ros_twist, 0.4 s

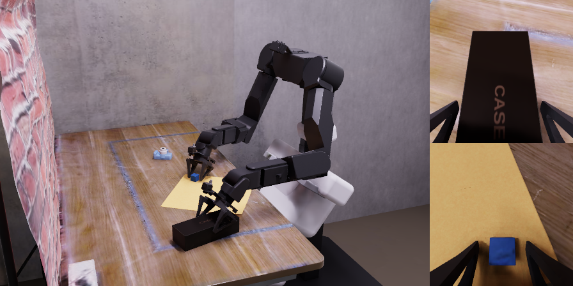R 478 45 18, 47 36 -80, 60 -80 0, 56. L 576 465 49, 69 17 -70, 23 -97 0, 98. Camera 1004 1678 791, -33 -88 -34, -94 35 0

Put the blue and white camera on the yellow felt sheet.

right_twist: {linear: {x: -0.012, y: -0.009, z: 0.017}, angular: {x: -0.02, y: 0.02, z: 0.00}}
right_gripper: {position: 0.058}
left_twist: {linear: {x: 0.001, y: 0.003, z: 0.003}, angular: {x: 0.00, y: 0.00, z: 0.00}}
left_gripper: {position: 0.100}
